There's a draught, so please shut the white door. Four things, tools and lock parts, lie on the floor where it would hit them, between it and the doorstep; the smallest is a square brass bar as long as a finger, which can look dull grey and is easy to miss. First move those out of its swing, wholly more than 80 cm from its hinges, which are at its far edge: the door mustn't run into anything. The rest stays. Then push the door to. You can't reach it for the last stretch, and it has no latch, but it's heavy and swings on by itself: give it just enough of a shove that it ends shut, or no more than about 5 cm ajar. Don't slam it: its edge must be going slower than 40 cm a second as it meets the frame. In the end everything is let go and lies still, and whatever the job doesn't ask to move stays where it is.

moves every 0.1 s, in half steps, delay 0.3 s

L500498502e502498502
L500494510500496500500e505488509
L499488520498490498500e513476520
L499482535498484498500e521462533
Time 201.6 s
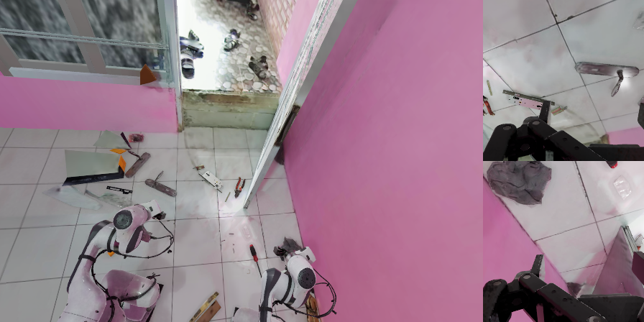C556 R605798310512587547403501523087e552754169 L432800354510589544404497527088e404753208

L501476546498480498500e527452544
L504474554498478498500e533448554
L510474565497476496500e536442565
L516474576497472494500e541440579
L522480588497470494500e543440593
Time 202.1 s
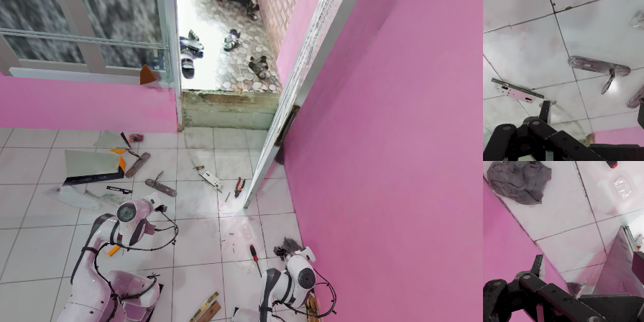C556 R605798310512587547403501523087e552754169 L432796361506589544401499515088e408746215

L530486599497470492500e545442604
L539496609496468490500e545448619
L546506616496468486500e542458629
L555518621496468484500e538468638
L558532627495468483500e535482644
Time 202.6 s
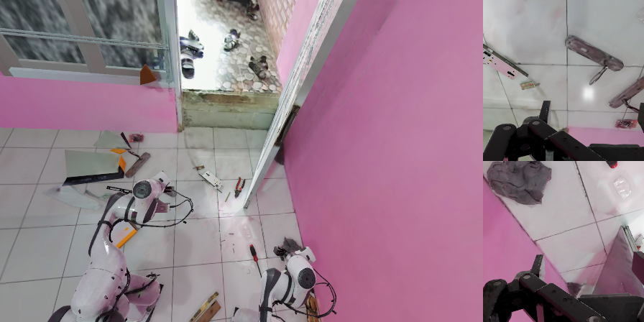C556 R605798310512587547403501523087e552754169 L437791383500590543401506488088e417732237

L565550630493466481500e532496651
L571564631492464475500e524510656
L572576626492464473500e518526655
L569584621491464471500e511540650
L569594615489462467500e504554645
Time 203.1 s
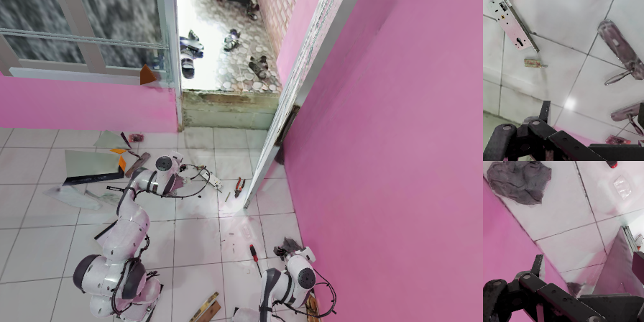C556 R605798310512587547403501523087e552754169 L452801414502592538411520458088e426727272

L564600611488462463500e496568640
L557606604486460464500e492580631
L555608595486458462500e490590619
L544606586484458462500e484596606
L532604578484458462500e482600594
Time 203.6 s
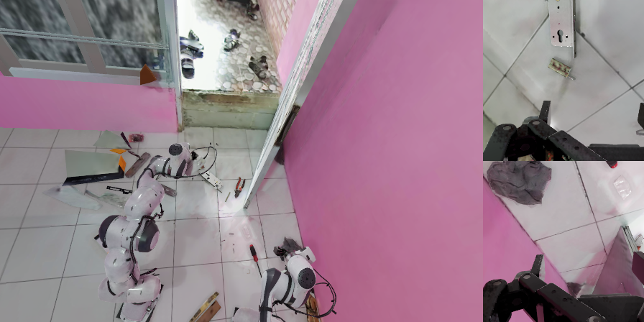C556 R605798310512587547403501523087e552754169 L469826443517593532441536428088e427740309

L523602571482458464500e480602582
L514596563482458464500e482602568
L507590556483460466500e480598556
L499584549485462470500e482592543
L494576541485464472500e485586535
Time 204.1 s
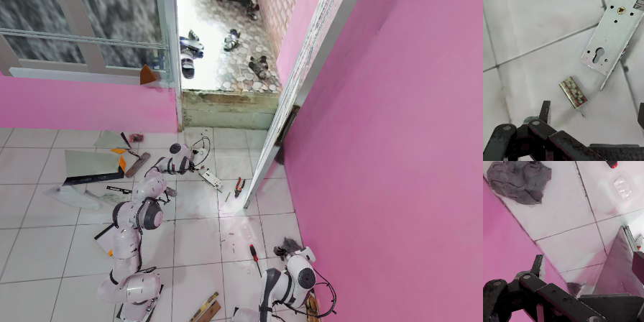C556 R605798310512587547403501523087e552754169 L478854463536589529488535407088e424764334

L489568534486468476500e488576526
L488556526489474479500e489564518
L489544520492480485500e492550513
L494530515494484489500e495536507
L497516509497490492500e499522504
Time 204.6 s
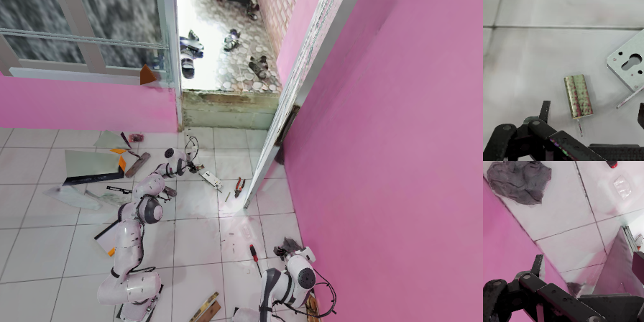C556 R605798310512587547403501523087e552754169 L476875473548582531527520406088e419785344

L499504504e498508502
hold
hold
hold
hold
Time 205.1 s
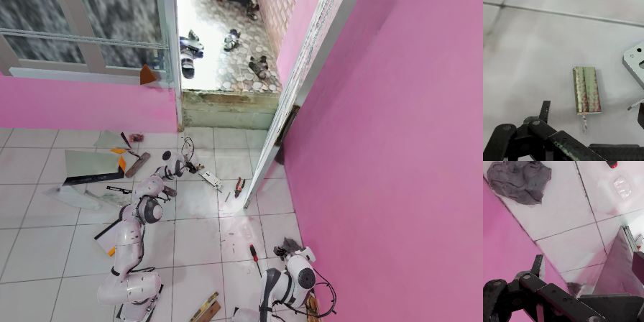C556 R605798310512587547403501523087e552754169 L474881476550580533537514408088e418793345

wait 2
L509512505497498496462
L518524509495492495462
L523536515495490493465
L523532517495490495475
L512518512497494496485
L509514509498498500495
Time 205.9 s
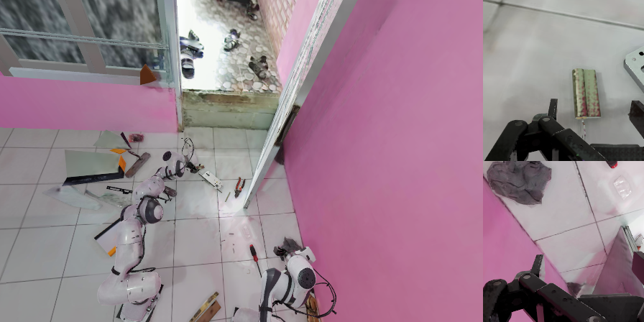C556 R605798310512587547403501523087e552754169 L476884477552579532540510409070e419796346

L509512507
L511516508
L509514509
L505510507
L505508507
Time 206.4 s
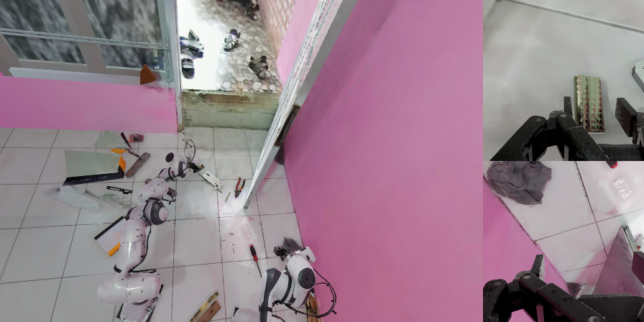C556 R605798310512587547403501523087e552754169 L480889479553578533544508410050e424804347

L509510507
L507510505
L502510502
L496506501500500502460
L498502500500500502460
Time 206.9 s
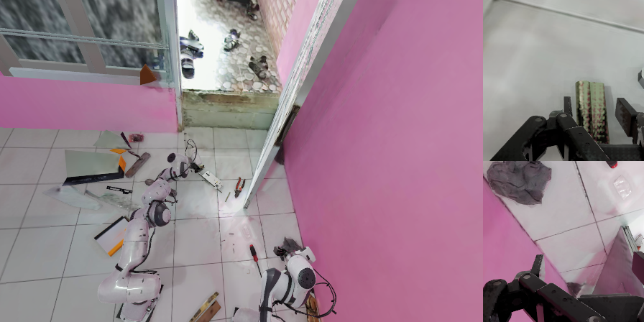C556 R605798310512587547403501523087e552754169 L482892480553578533544508410050e427809347

L500500500500500500460
L500500500500500500463
L500500500500500500467
L500500500500500500467
L500478500500500500467
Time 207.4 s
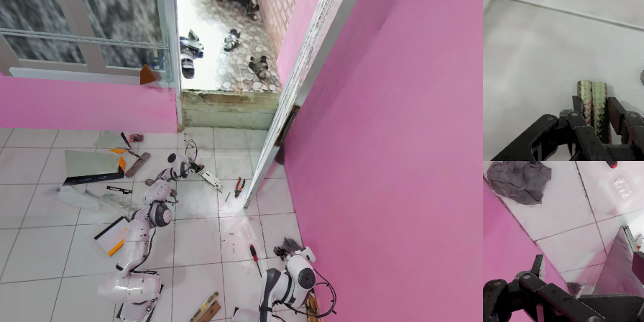C556 R605798310512587547403501523087e552754169 L482893481552579533544508410033e428810347

L500454498
L482424487500502500490
L464414475
L448434466498504500490
L449456461500506500490
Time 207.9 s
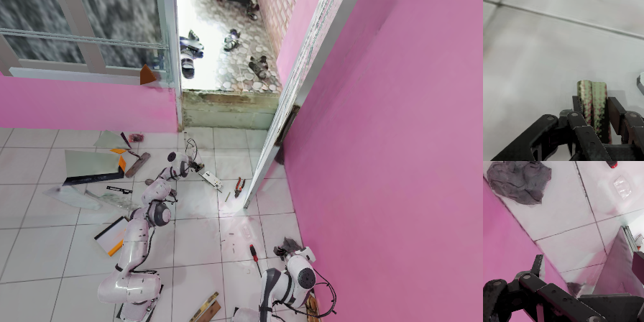C556 R605798310512587547403501523087e552754169 L482887481553578533544509410033e426806347

L454478463500506498490
L452484463500504498490
L450494463500504500490
L452504465500504500490
L454516467502504500490
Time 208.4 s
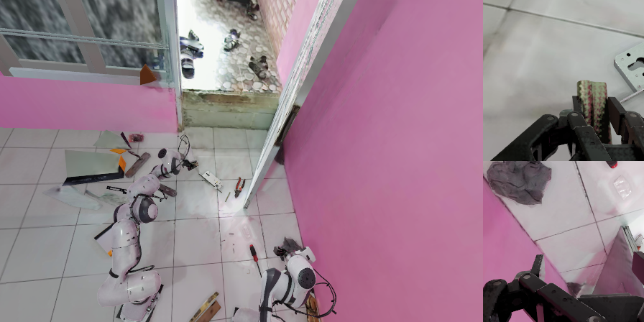C556 R605798310512587547403501523087e552754169 L469874473554579530540508409033e413786343

L453522469502504498490
L452522467500504498490
L454522467500504500490
L457524470500504500490
L463524473500504500490
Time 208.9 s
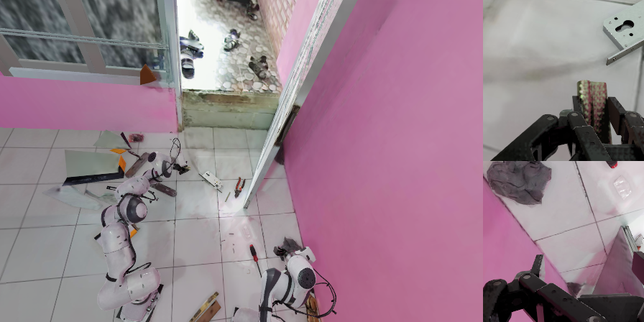C556 R605798310512587547403501523087e552754169 L456877464555579528536508407033e402780339

L477516483
L491518495
L502524500
L500530502
L496526503
